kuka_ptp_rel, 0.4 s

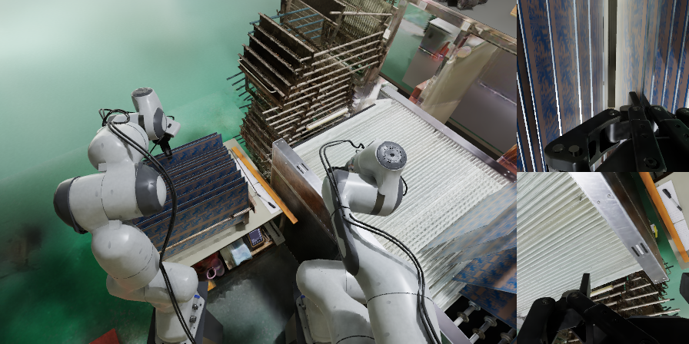R joints -5 -62 -8 -162 -4 126 -9, 342 -332 566, 45 0 -90, 1 100 1, 87. L joints -5 4 14 -121 -1 123 70, 543 353 416, -2 0 -100, 88 47 -2, 3. Camera -195 -34 1362, 57 0 -82, 0 -100 0

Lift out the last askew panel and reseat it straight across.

R: GRIP(87.6)
L: PTP_REL {A1 -0.03, A2 0.97, A3 -0.14, A4 -2.37, A5 -0.53, A6 3.76, A7 0.61}
L: GRIP(0.0)
